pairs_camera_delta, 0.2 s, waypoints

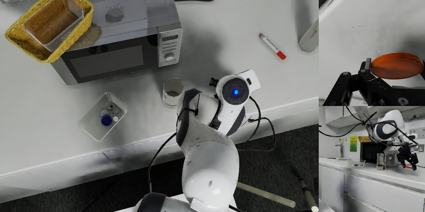R 252 -70 1088, 16 -9 98, -93 -35 11, 77. Camera 1050, 0 -32 -95

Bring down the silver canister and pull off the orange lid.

position x=+0 y=+2 z=+14 rotation rx=+1.3 ry=+0.4 rz=-1.1 grip=-16
